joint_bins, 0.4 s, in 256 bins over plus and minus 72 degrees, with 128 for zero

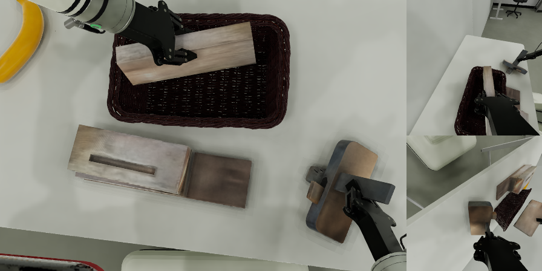R joints -37 73 -134 -104 -143 16 45, 211 -298 89, 77 24 -59, 29 70 65, 9. L joints -81 -96 131 49 -97 -66 35, 409 -51 200, 5 -44 -90, -98 -17 3, 29. Camera 134 -200 850, 21 17 -96, 3 -98 -17

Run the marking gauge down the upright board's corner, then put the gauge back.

128 128 128 128 128 128 128 0 122 127 125 115 119 115 109 0
